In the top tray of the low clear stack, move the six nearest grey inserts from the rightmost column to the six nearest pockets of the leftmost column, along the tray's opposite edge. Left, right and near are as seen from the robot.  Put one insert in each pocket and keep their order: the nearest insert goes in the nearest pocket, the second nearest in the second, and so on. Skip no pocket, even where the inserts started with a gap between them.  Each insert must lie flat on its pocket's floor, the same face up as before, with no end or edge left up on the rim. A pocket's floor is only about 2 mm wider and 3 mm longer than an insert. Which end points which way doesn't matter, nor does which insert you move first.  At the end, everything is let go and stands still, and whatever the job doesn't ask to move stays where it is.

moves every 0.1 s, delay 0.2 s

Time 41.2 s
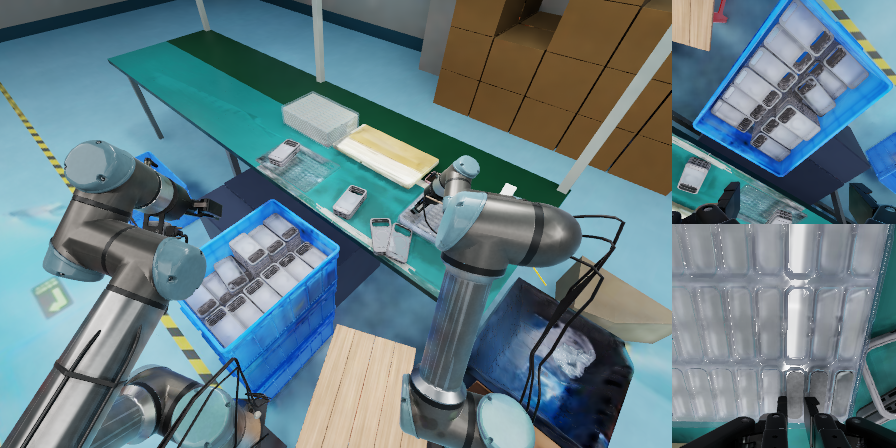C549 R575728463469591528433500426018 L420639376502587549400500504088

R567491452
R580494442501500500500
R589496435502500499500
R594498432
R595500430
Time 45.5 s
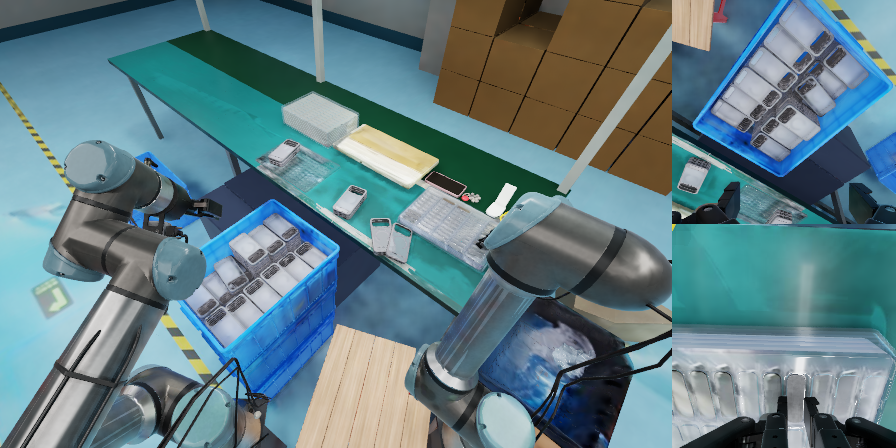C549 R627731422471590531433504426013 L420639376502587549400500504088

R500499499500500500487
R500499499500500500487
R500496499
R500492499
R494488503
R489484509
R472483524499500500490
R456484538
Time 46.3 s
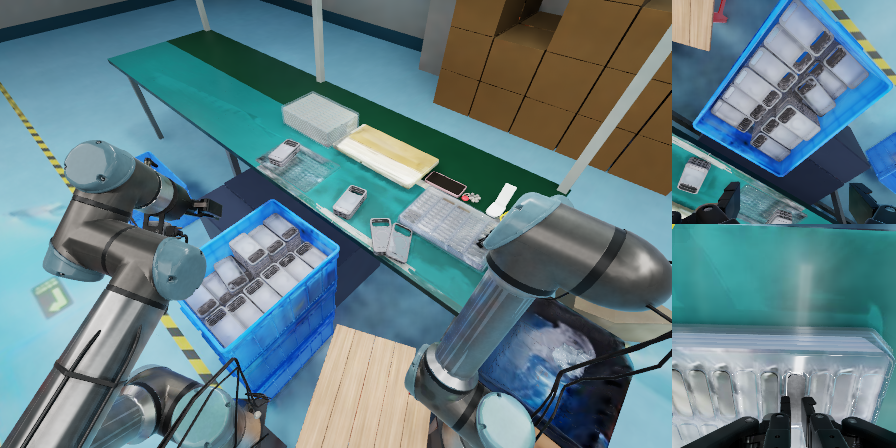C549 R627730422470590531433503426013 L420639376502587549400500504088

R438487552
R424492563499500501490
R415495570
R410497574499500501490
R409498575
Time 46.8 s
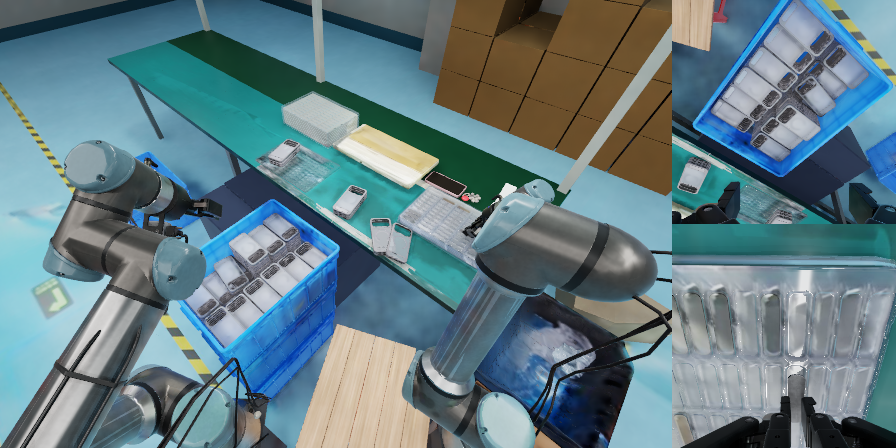C549 R614726435470591530433502426013 L420639376502587549400500504088

R409499575499500501490
R419501567
R429502558499500501490
R449505541
R465506527
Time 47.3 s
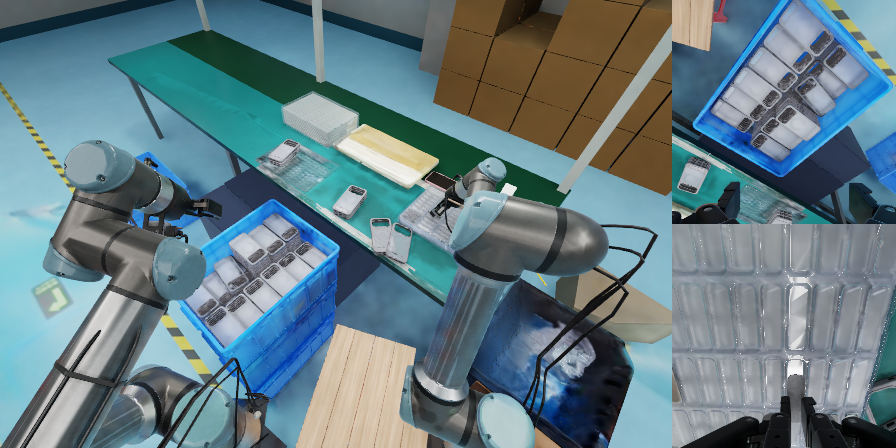C549 R586725459469591529433501426013 L420639376502587549400500504088

R480507516
R489508509
R494508505
R497507503
R499506501
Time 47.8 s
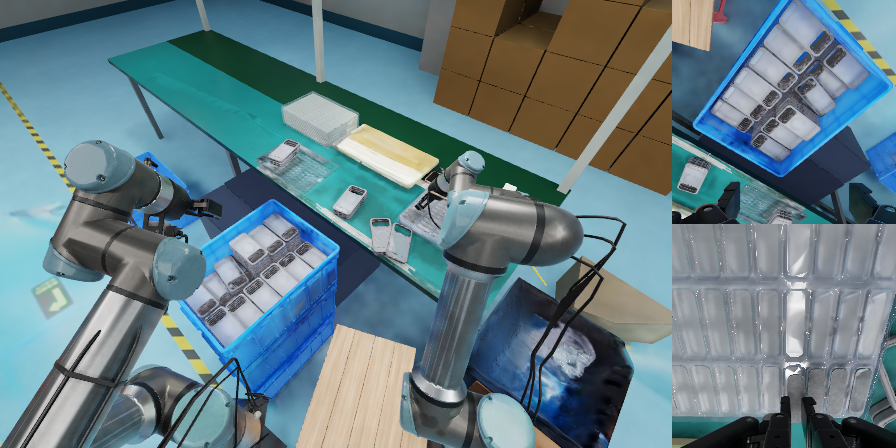C549 R579727466469591528433500426013 L420639376502587549400500504088

R499505501
R500504500
R500503500
hold
hold
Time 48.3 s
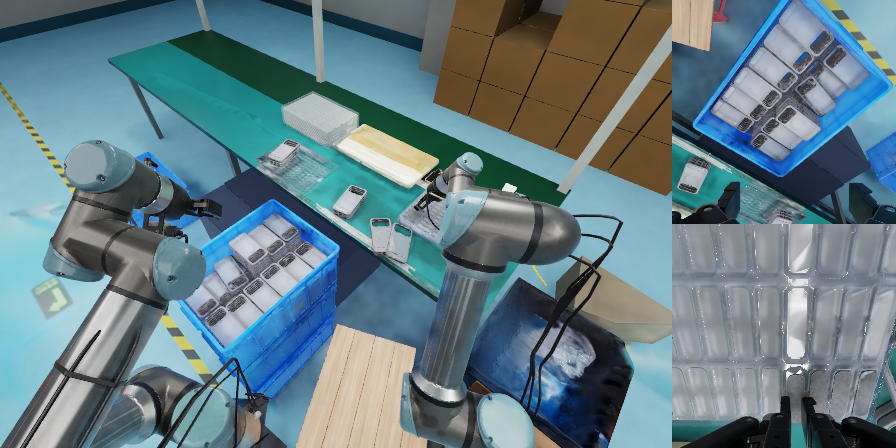C549 R578729467469591528433500426013 L420639376502587549400500504088

hold
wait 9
R500500500500500500514
R500499500500500500505
R500499500500500500505
R500499500500500500505
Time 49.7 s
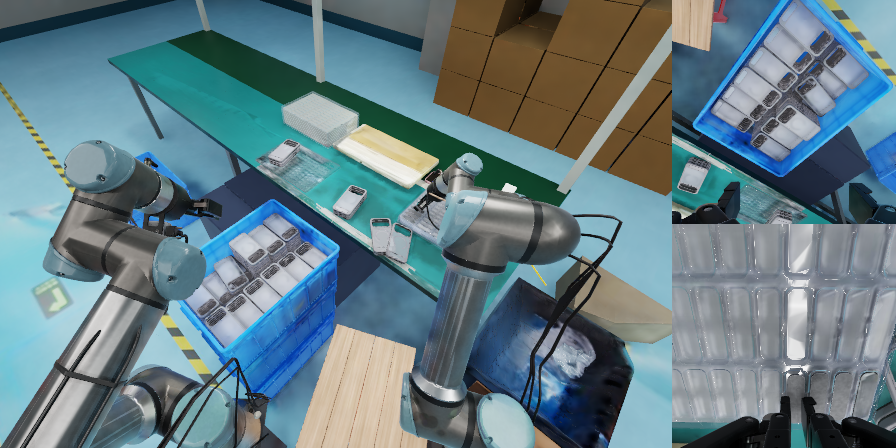C549 R578730467469591528433500426013 L420639376502587549400500504088

hold
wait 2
R500496500
R500493500
R506489496
R512487492
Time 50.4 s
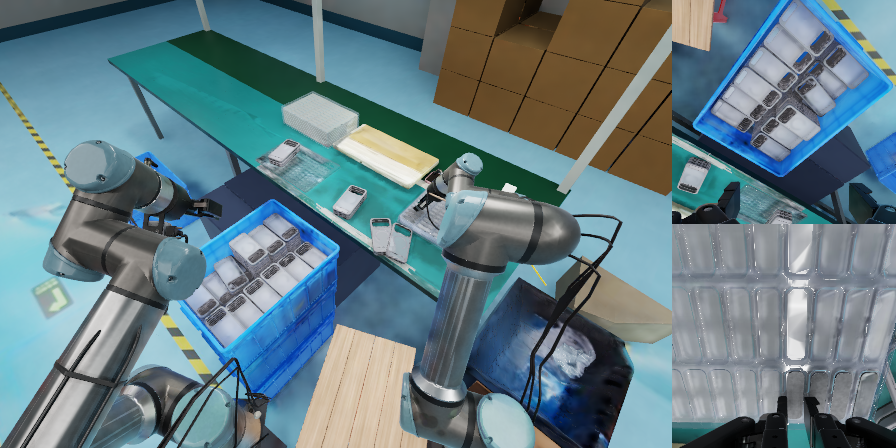C549 R578729466469591528433500426018 L420639376502587549400500504088

R531487479
R548488466
R567491453
R581494443
R590497436
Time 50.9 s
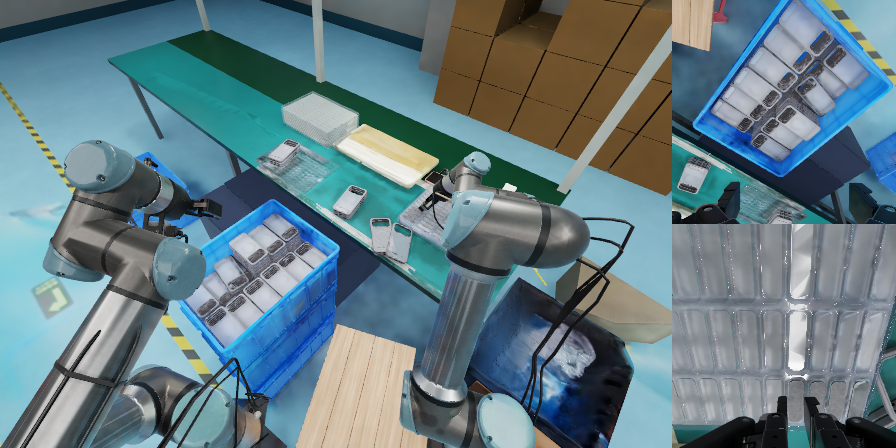C549 R584726462469591528433500426018 L420639376502587549400500504088

R595499432
R595500430
R595501430
R584502438
R573503446
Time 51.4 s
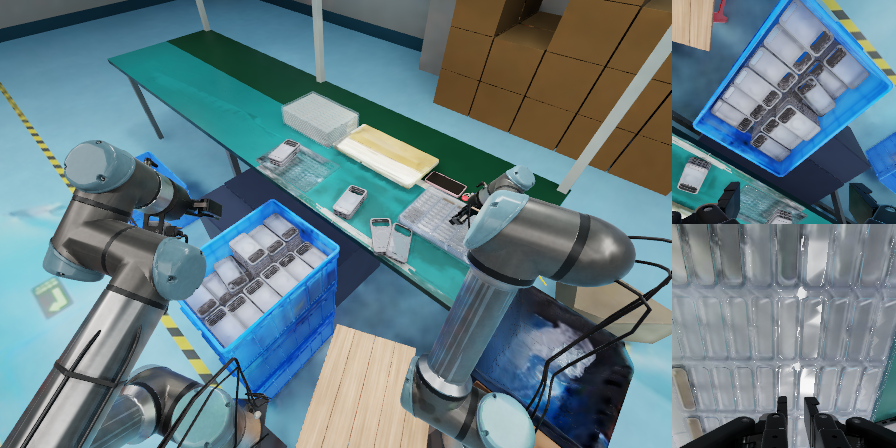C549 R613725441469591528433500426018 L420639376502587549400500504088

R552504461
R535505474
R520506485
R510507492
R505507496
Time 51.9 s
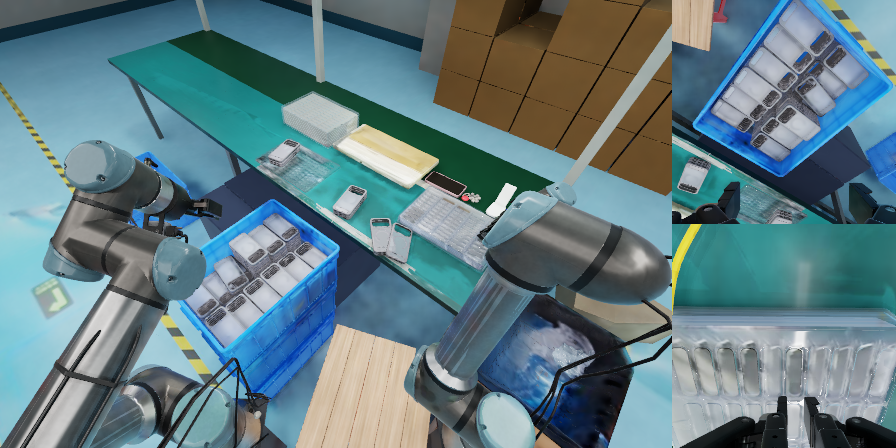C549 R629726428469591528433500426018 L420639376502587549400500504088

R503507498
R502507499
R501507499
R501505499
R500504499
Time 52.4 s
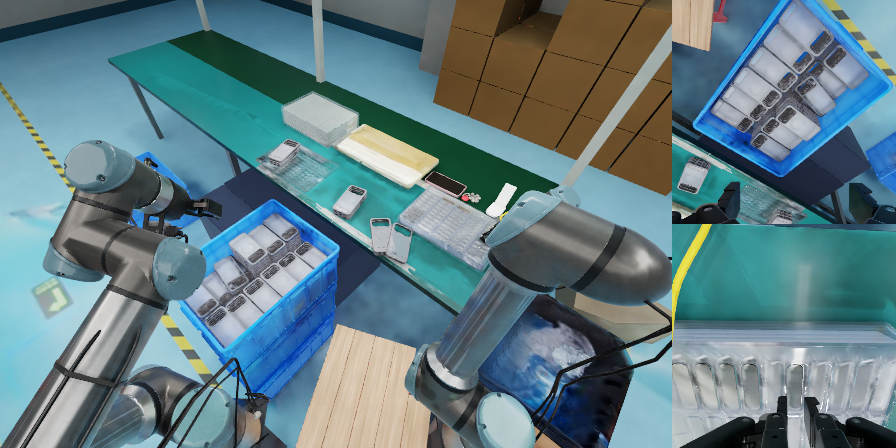C549 R631727426469591528433500426018 L420639376502587549400500504088

R500503499
R500502499
R500502499
R501502500
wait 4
R501502500
R501503500
R501503500
R500504500
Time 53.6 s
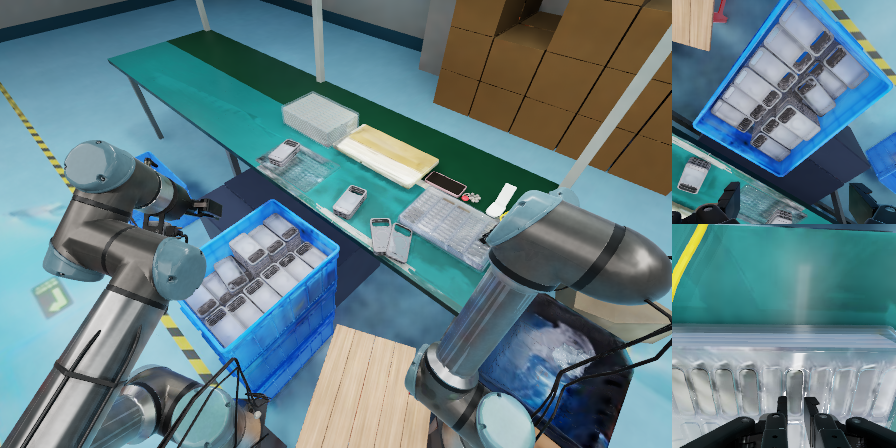C549 R631729426469591528433500426018 L420639376502587549400500504088

R500504500
R499504500
R499503500
R499503500
R499502500
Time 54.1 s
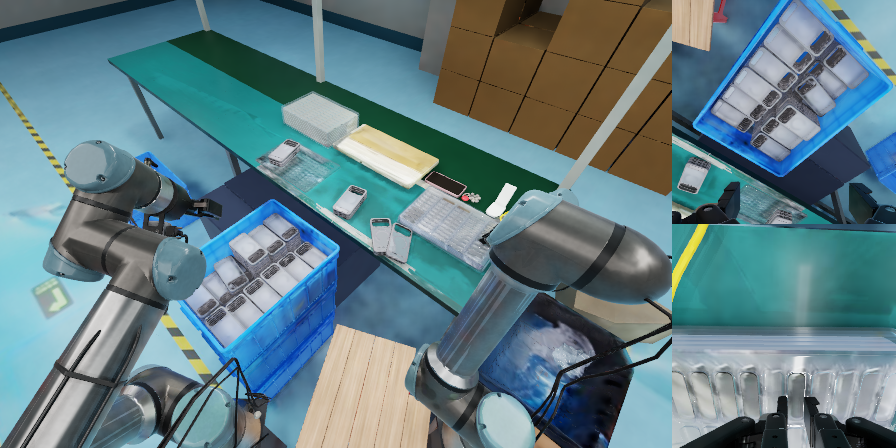C549 R631730426469591528433500426018 L420639376502587549400500504088

hold
hold
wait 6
R500500500500500500482
R500500500500500500482
R500500500500500500482
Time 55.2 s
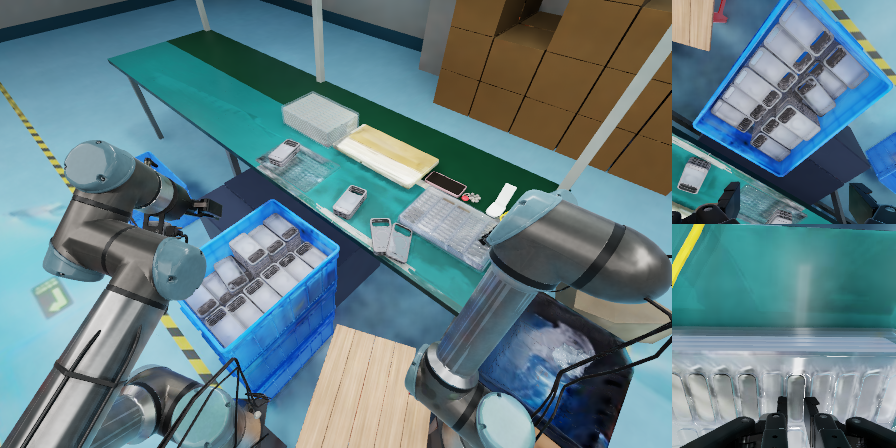C549 R631730426469591528433500426018 L420639376502587549400500504088

R500500500
R501500500500500500487
R501500500500500500487
R500496500500500500487
R500493500
R495488504
R490484509
R472484524
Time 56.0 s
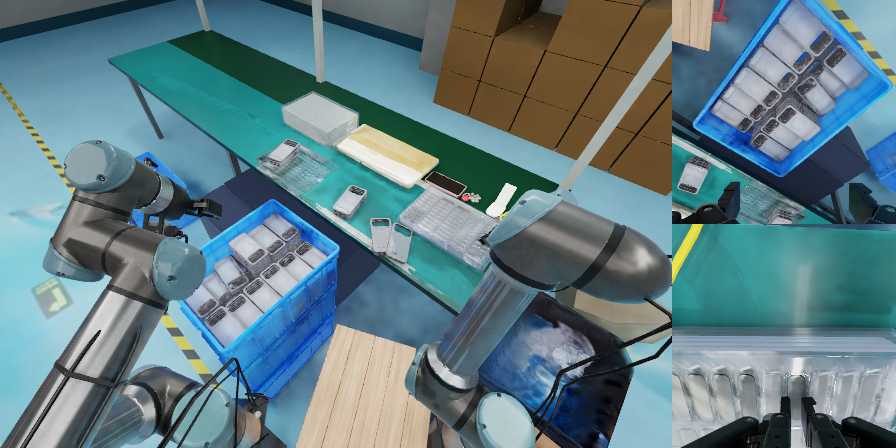C549 R631730426468591528433500426013 L420639376502587549400500504088

R456485537
R438488552
R425492563
R416495570
R411497574
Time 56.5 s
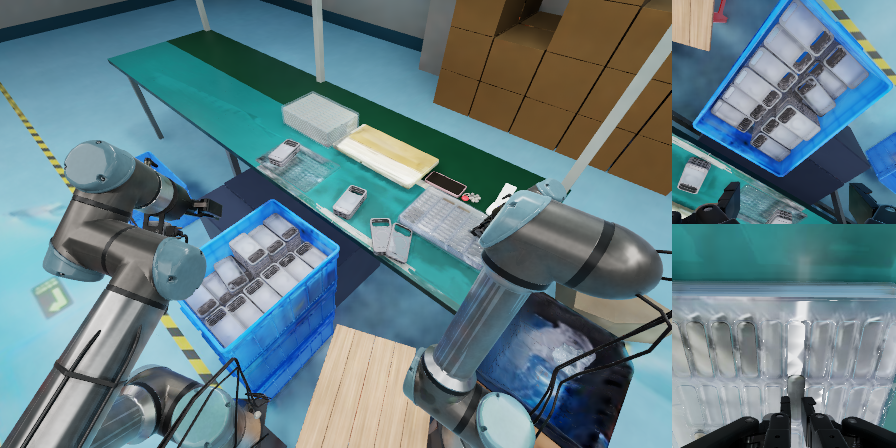C549 R620726436468591528433500426013 L420639376502587549400500504088

R409499575
R409500575
R419502566
R430503557
R450505541
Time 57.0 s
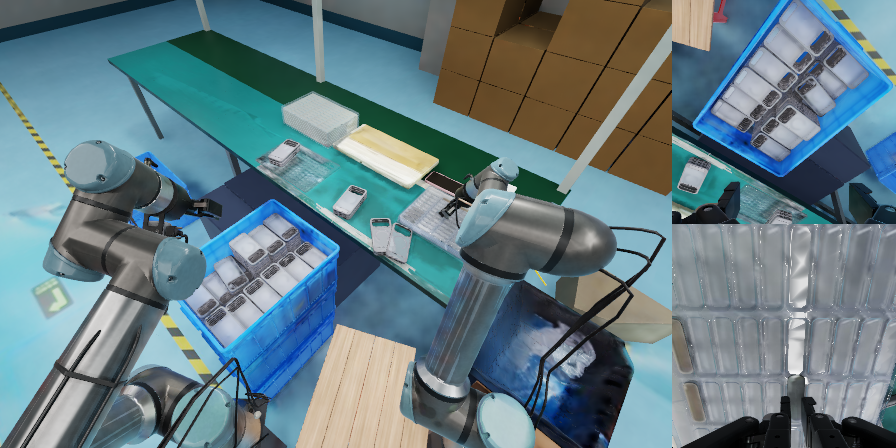C549 R597725457469591528433500426013 L420639376502587549400500504088

R466506527
R481508516
R490508509
R495508505
R498508503
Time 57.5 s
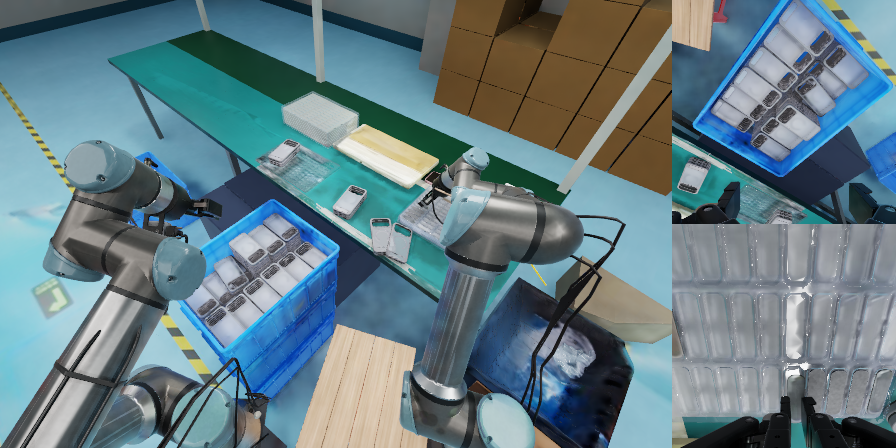C549 R582727470468591528433500426013 L420639376502587549400500504088

R499507501
R500506501
R500505500
R500504500
R501503500
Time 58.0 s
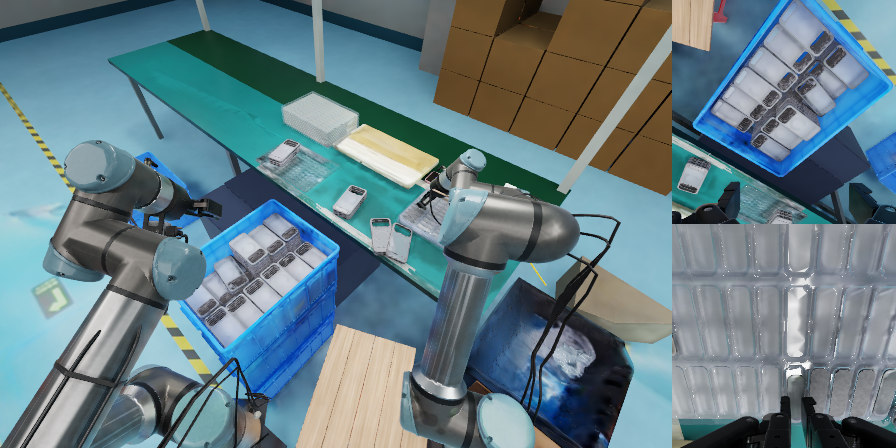C549 R581729470469591528433500426013 L420639376502587549400500504088

hold
hold
hold
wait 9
R500499500500500500514
R500499500500499500505
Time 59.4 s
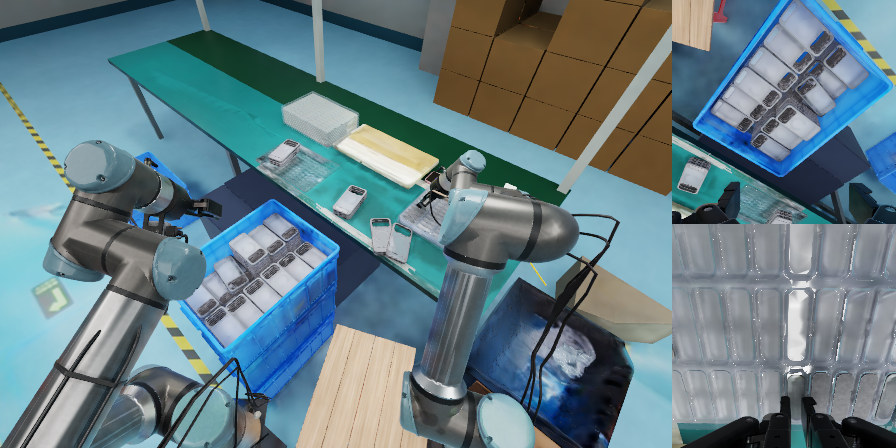C549 R582730470469591528433500426013 L420639376502587549400500504088

R500499500500499500505
R500499500500500500505
hold
hold
hold
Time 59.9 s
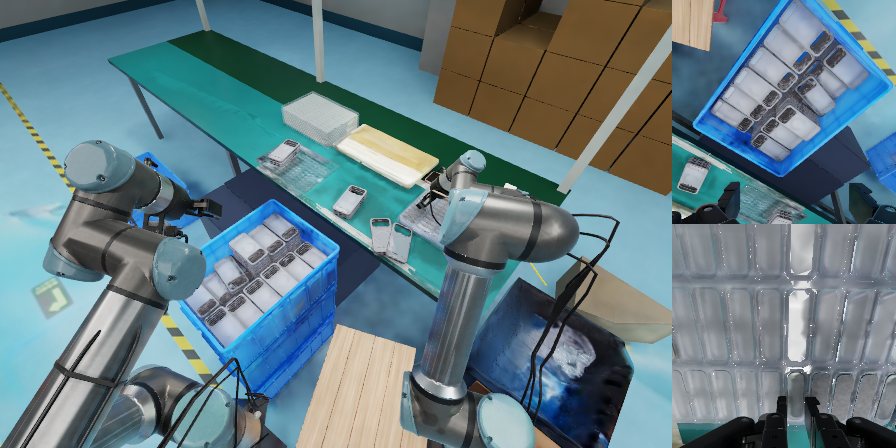C549 R582730470469591528433500425018 L420639376502587549400500504088

hold
R500496500
R500493500
R506489496
R512486493
R532486481
R550487470
R570490457501499499500
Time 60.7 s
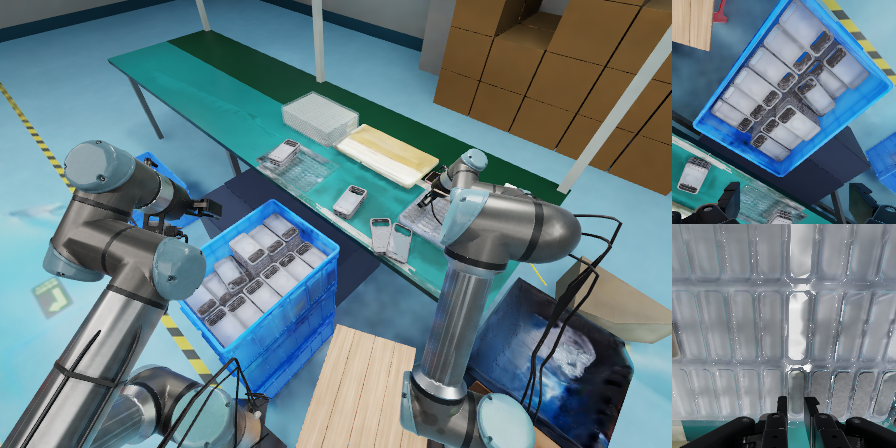C549 R584727469469591528433500426018 L420639376502587549400500504088

R584493448
R594496442
R599498439502499499500
R600499438
R600500438
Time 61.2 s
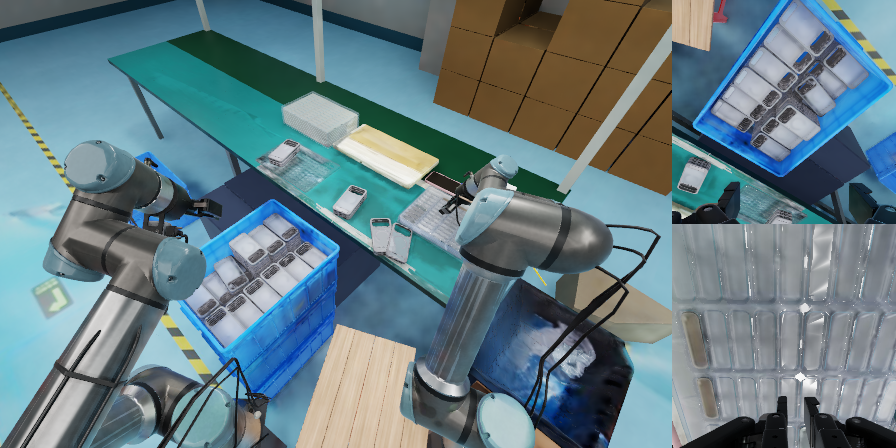C549 R606725455469591529433501426018 L420639376502587549400500504088

R588501445
R577502452501500499500
R554503465
R536505476
R521506486
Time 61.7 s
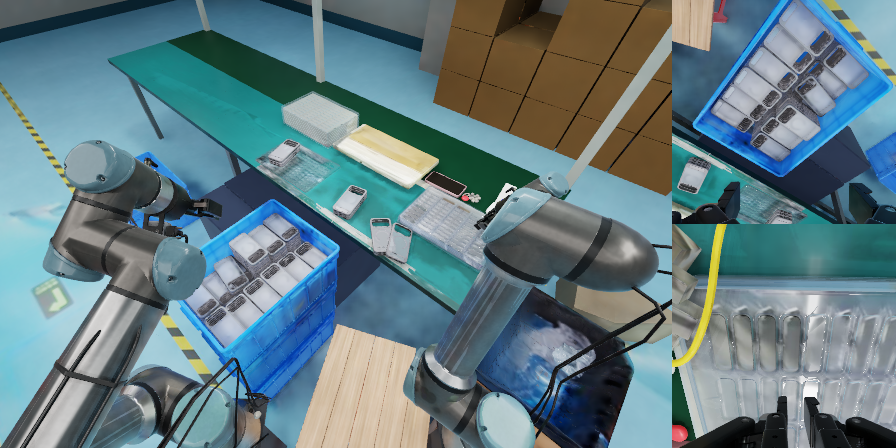C549 R633726437470591530433503425018 L420639376502587549400500504088

R511506492
R505506496
R502506498
R501506499
R500506500
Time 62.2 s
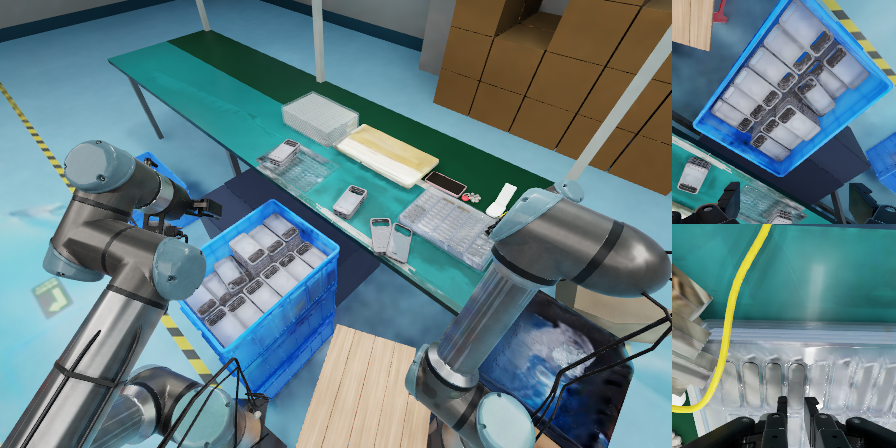C549 R638727434471591530433503426018 L420639376502587549400500504088

R500505500
R500504500
R500503500
hold
hold
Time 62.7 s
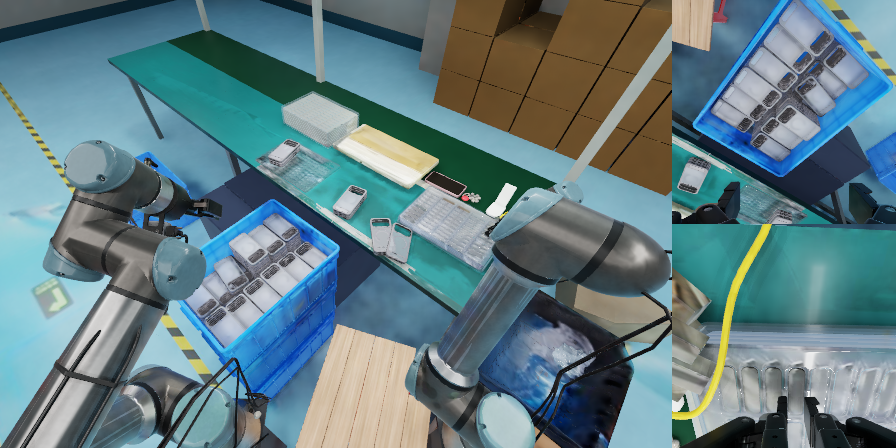C549 R638728434471591530433503426018 L420639376502587549400500504088

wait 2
R500501500
R500502500
R500503500
R500504500
R500503500
